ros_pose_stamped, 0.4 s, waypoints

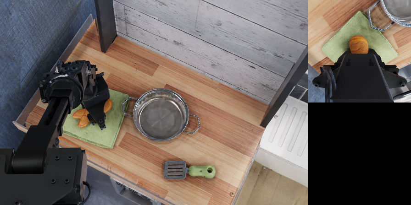R 267 147 24, 0 0 -100, -51 -86 0, 26. Camera 74 -89 769, 33 18 -93, 48 -87 0
pose: {position: {x: 0.2666, y: 0.1470, z: 0.0236}, orientation: {x: -0.964, y: 0.267, z: 0.001, w: 0.001}}
gripper: {position: 0.0257}

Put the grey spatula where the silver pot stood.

pose: {position: {x: 0.2668, y: 0.1472, z: 0.0255}, orientation: {x: -0.964, y: 0.267, z: 0.000, w: 0.003}}
gripper: {position: 0.0408}
